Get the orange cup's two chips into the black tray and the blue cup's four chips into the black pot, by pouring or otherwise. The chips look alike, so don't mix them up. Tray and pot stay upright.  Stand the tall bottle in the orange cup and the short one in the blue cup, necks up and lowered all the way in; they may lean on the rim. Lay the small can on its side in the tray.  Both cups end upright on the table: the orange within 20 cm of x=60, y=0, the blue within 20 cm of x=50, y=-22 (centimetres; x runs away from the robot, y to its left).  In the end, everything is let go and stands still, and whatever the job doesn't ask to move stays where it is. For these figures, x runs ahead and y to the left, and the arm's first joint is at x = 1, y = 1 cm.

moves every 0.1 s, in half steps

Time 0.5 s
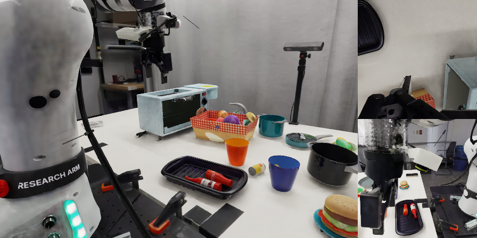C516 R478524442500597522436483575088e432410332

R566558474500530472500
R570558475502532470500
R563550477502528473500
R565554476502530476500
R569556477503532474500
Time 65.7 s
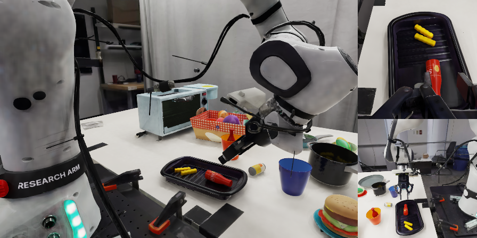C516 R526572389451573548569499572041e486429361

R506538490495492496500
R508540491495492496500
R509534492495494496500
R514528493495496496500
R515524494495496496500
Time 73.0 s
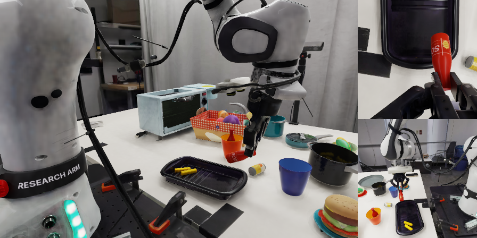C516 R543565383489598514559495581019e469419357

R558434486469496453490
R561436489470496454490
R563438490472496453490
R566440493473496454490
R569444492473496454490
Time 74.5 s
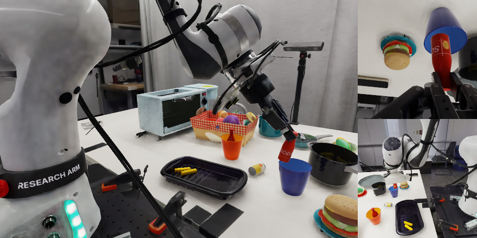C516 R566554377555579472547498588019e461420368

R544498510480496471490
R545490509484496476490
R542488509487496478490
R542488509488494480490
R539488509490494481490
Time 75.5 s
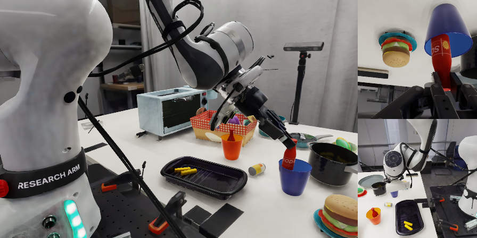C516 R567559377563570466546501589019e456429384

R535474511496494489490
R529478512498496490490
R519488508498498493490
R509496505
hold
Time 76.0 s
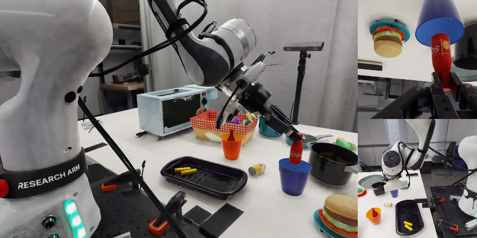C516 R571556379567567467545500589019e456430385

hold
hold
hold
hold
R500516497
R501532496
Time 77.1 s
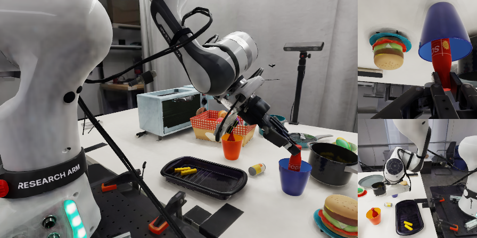C516 R571564378567567467545499589019e456439394

R510550501
R509548502e504566548
R507544501e500566547
R508538499
R510532498
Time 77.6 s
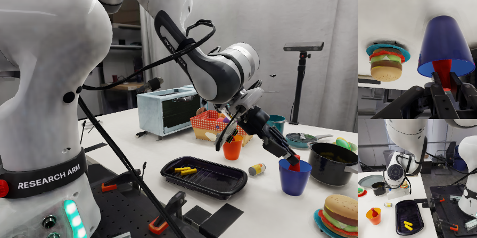C516 R571571378567567467544500590019e456448401

R508528499
R507526501e489558535
R507522501e487552531
R506518500
R506514500
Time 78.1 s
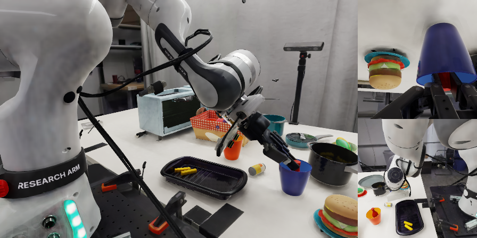C516 R571575378567567467545499589019e455455406

R506510500
R506506500
R504504498497500500514e491518511
R504502498499500502511e491514508
R500502497497500500511
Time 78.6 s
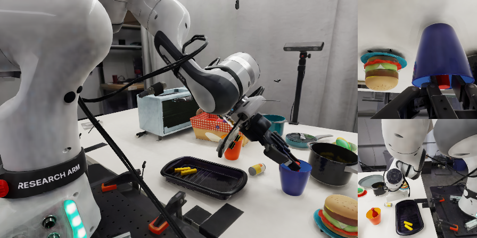C516 R573575379567567467545499589028e454458407

R494504492
R494502492
R495500496
hold
hold
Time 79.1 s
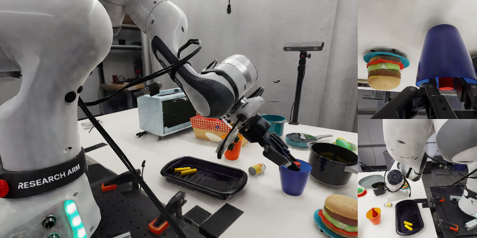C516 R572576378567566466545500589030e453460408

hold
hold
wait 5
R488478498500500503500
R478456495
R469434503501494508500e486400449
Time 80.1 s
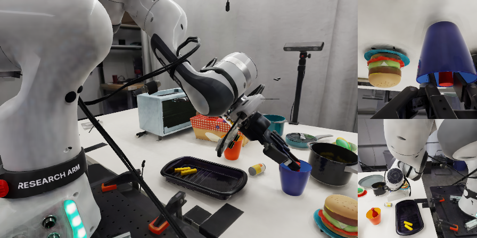C516 R571573378567566467544500590030e453457406

R462418508498488514500e491360417
R461430522496480523500
R460448529494474532500
R464468537496468536507
R468482544498464540507
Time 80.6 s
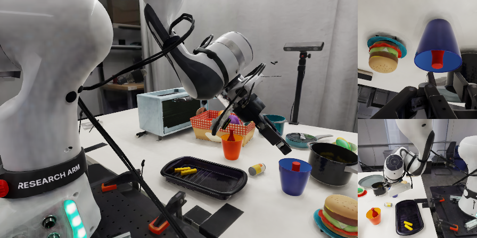C516 R566565383561574474529509595034e454437393

R474490546499462538518
R479494547500460537513
R483494548501458533510
R486496548500458531500
R486502545501458530500
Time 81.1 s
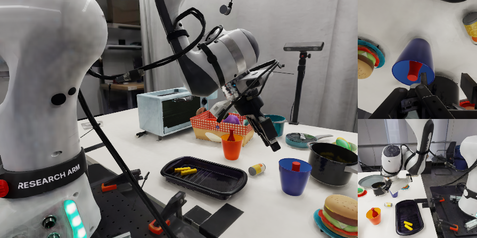C516 R561567393547587489499513599050e467426374

R485506542501458527500
R484512538502456525500
R482516534502456525500
R481524531504454524500
R483528530505456522500
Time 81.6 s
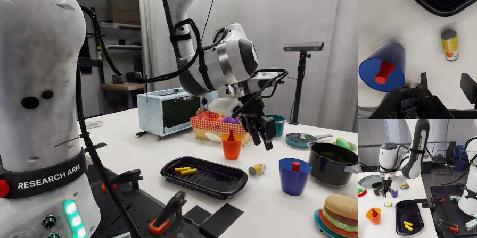C516 R558570401533594504468507594050e477424362

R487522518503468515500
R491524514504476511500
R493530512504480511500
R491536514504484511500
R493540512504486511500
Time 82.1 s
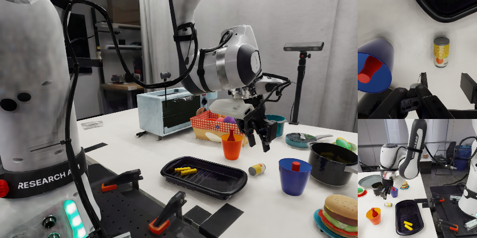C516 R556572403526596511451503587050e483425356

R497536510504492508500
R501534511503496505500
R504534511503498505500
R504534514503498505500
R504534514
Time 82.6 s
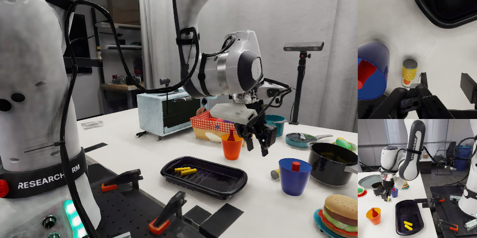C516 R555576404523597513447502585050e486427354

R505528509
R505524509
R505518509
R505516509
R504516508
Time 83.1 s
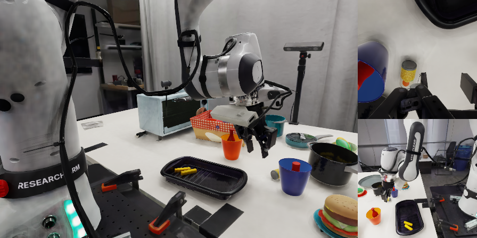C516 R555577404522597513446501584050e487428355

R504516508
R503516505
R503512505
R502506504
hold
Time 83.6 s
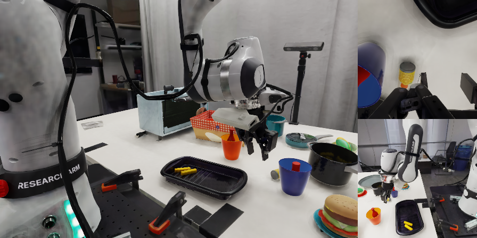C516 R556579405521597514447500585050e489429354

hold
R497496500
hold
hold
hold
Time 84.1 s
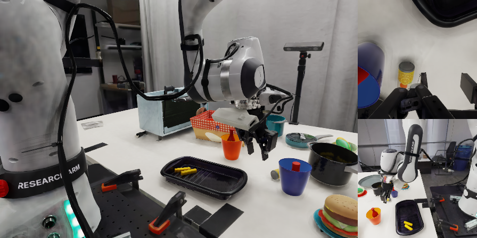C516 R556579405521597514447499585050e490430354

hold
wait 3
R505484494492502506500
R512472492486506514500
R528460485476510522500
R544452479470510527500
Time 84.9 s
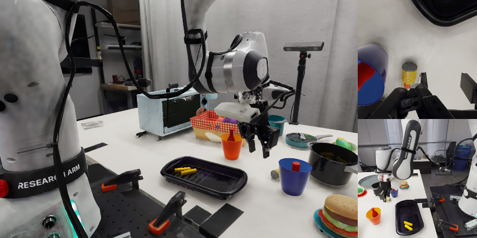C516 R557576404515599506452502588050e489429353

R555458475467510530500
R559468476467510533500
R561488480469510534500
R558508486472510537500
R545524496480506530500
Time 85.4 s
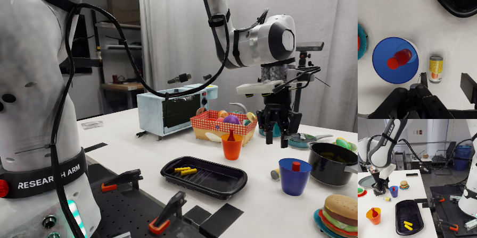C516 R567568398498599485459513590050e492431353

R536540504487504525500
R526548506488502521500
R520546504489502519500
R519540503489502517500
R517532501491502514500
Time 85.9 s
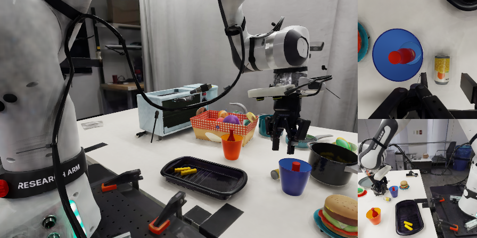C516 R571574397488597478461516590050e500440356

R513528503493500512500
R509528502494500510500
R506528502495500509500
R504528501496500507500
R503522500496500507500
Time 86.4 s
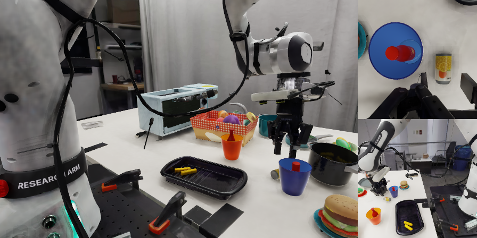C516 R572577398485596476461517590050e502444358

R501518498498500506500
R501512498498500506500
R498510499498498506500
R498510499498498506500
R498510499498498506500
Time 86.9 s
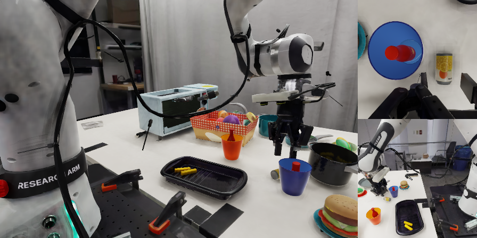C516 R572578397484596475461517591050e503445358

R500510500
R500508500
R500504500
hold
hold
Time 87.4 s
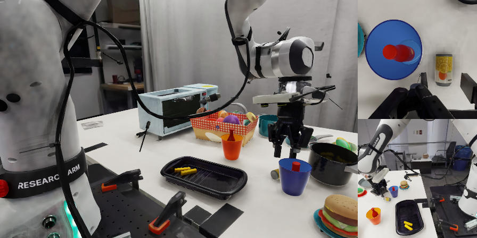C516 R572579398483595475460517590050e504447359

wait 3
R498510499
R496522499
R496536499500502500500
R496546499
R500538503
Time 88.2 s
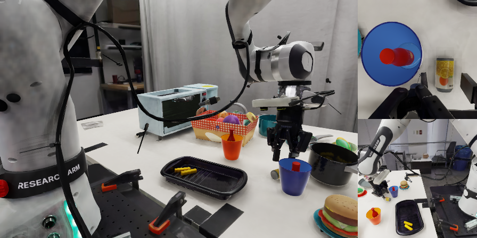C516 R571583397481595474460517590050e505448360

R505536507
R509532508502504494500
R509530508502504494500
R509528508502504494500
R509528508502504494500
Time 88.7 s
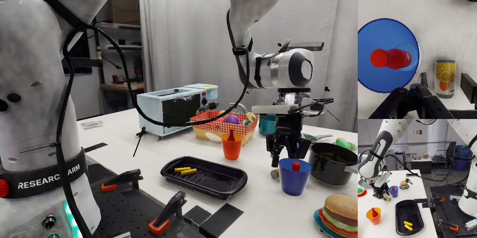C516 R571587396480595474459516590050e506451360

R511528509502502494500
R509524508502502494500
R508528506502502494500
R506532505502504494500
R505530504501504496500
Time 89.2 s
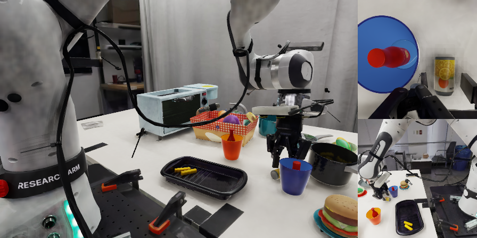C516 R572588397481595474459516590050e506452361

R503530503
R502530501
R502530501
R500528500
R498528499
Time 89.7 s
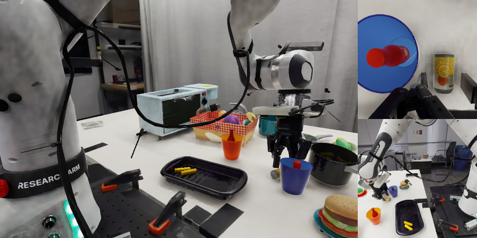C516 R572588398482595474460517590050e506452361

R498528499
R497528497
R497528497
R497528497
R497528497
R497528497
R497528497
R497520497
R498512499
R498504499501502496500
R500496500501502496500
R503494503501502490490
R506490505500500484490
R506490508500500479493
R505490504499498476500
R502484501498498477500
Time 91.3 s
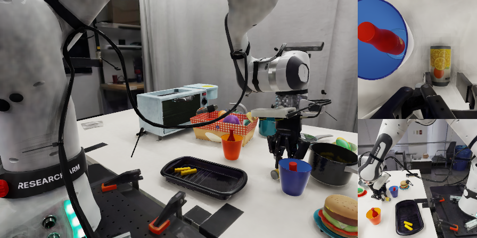C516 R574590400488596476461518590039e506452362

R500478497498498480500
R500476494497498485500
R499476492497498487500
R498478490498498490500
R496480492496500492500
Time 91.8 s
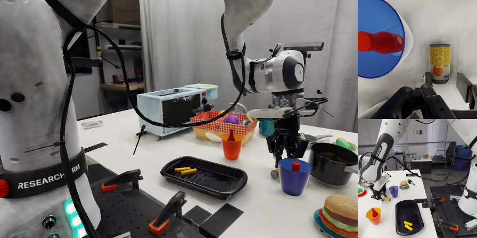C516 R575589401492597476461520590039e504450363

R496480492498500493500
R496480492498500493500
R495482493498500493500
R495486496
R497492497
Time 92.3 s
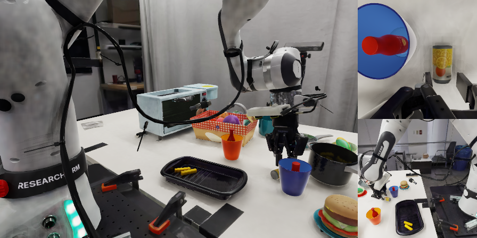C516 R574587400496597474462522590039e503448363

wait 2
R502506501
R503504503
R503504503
R503504503
R503504503
R503504503
R503504503
R503504503
R503510500
R503516500500498500500
R503516500
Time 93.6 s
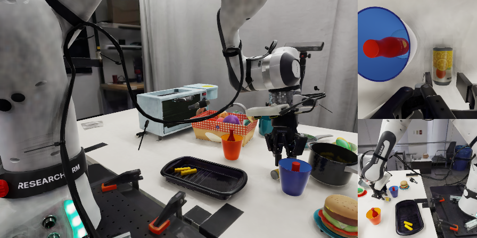C516 R574587399496597474461522590039e503447363

R501520498
R501520498
R503520497502498501500
R503518500
R503516500
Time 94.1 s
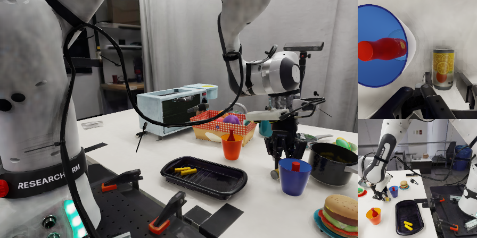C516 R574590399496597474461522589039e504449363

R503512500
R504508501
R504504501
R504502501
R504502501
R504502501
R504502501
R504502501
R503502500
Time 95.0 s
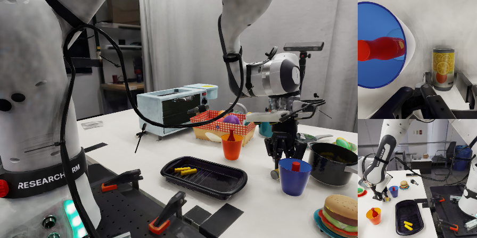C516 R574591399496597475461522589039e504449363

hold
hold
hold
hold
hold
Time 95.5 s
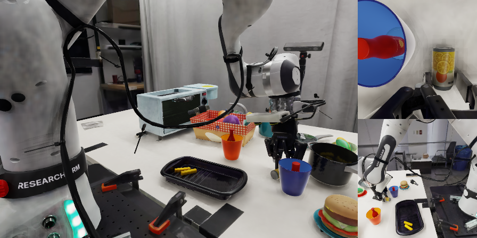C516 R574591399496597475460522589039e504450363

R500500497500498500460
R498500499500498500460
R498500499500500500464
R497500500500500500473
R497500500500500500474
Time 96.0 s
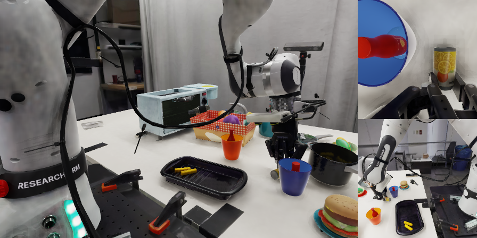C516 R574591399496597475460522589026e504449363

R497500500500500500474
R497500500500500500474
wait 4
R494478510
R489456519
R469432521
R446410518
R419414497
R398424482
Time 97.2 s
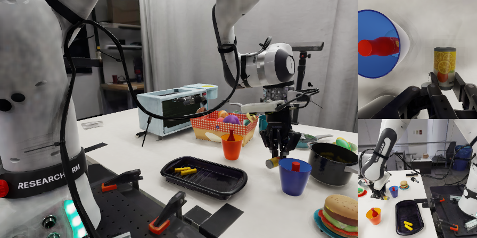C516 R570583403498597476457521588026e500443362

R391440471496506502490
R386454467499508502490
R386464467500508500490
R389470470501508498490
R388476472501508498490
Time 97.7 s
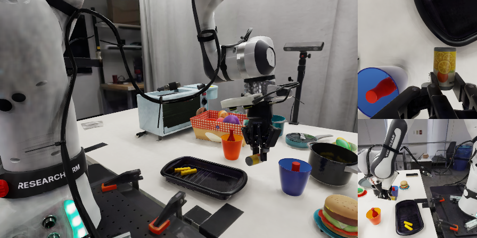C516 R552578397496596474457522587026e491433359

R388478472501506498490
R393480473503506497490
R394486474503506497490
R397494474503508497490
R406498476501508496490
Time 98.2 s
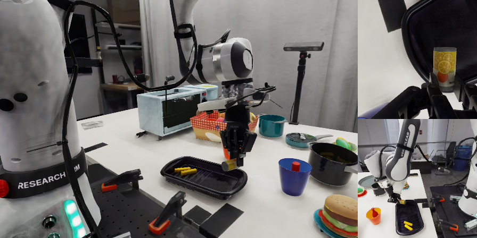C516 R534580392495596474457522588026e483426358

R426510480501506496490
R448516485501506496490
R468520489501506496490
R481518492500506494490
R490518494500504494490
